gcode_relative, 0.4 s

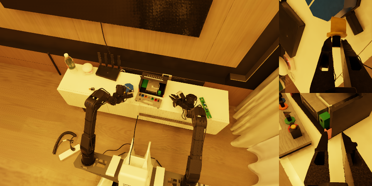R 526 -136 100, 56 76 -32, 80 -60 -1, 15. L 467 252 82, 69 12 -72, -66 -30 -68, 9. Camera -202 -51 1320, 49 12 -86, 24 -97 1

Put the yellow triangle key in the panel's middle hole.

T1 G91 G1 X0.0 Y0.0 Z0.0 A0.0 B0.0 C0.0 S14.7
T2 G91 G1 X-3.8 Y-32.9 Z2.8 A10.8 B3.4 C-11.0 S0.0
